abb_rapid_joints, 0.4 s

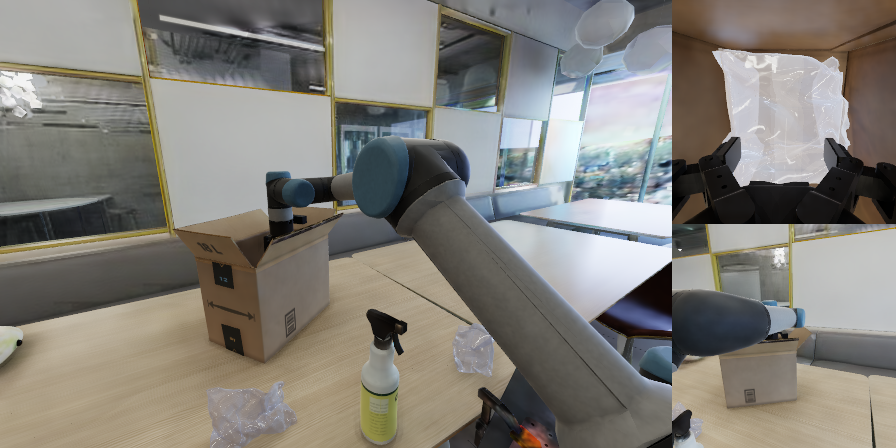R joints -170 -38 47 -98 -90 63, 783 279 169, -1 0 -100, -80 -61 0, 74. Camera -43 467 503, 88 -41 -23, -42 -91 -2
MoveAbsJ [-169.7,-38.1,46.8,-98.4,-89.9,62.9], vmax, fine, tool0;
g_MoveTo 73.8;

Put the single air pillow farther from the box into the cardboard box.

MoveAbsJ [-169.8,-39.3,36.5,-87.1,-89.9,63.0], vmax, fine, tool0;
g_MoveTo 85.0;
